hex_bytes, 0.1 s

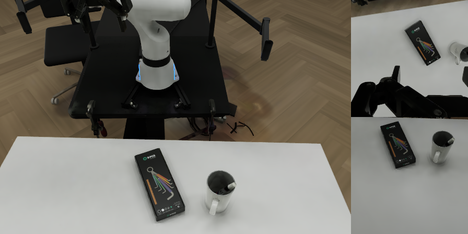R -161 315 567, 14 99 -3, 97 -14 -18, 88. Camera 827, 0 73 68, 100 0 0

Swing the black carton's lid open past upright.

7B08338838047EA7DC022
